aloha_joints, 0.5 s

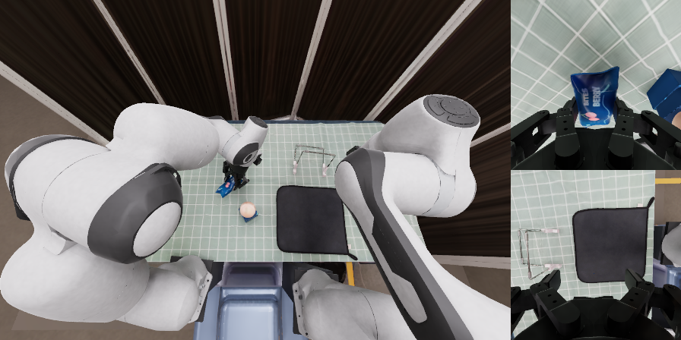R joints 1 -41 -1 -152 -1 113 45, 336 -250 324, 3 -1 -100, -100 -1 -3, 85. L joints -6 17 -16 -132 15 119 -39, 374 134 70, -39 32 -86, -64 -77 0, 43. Camera 121 4 858, 38 4 -92, 10 -99 1
[-0.107, 0.303, -0.272, -2.311, 0.264, 2.077, -0.673, 0.50, 0.020, -0.723, -0.012, -2.658, -0.019, 1.964, 0.793, 1.00]

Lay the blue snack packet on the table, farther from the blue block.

[-0.089, 0.281, -0.262, -2.346, 0.245, 2.091, -0.682, 0.04, 0.020, -0.723, -0.012, -2.658, -0.019, 1.964, 0.793, 1.00]
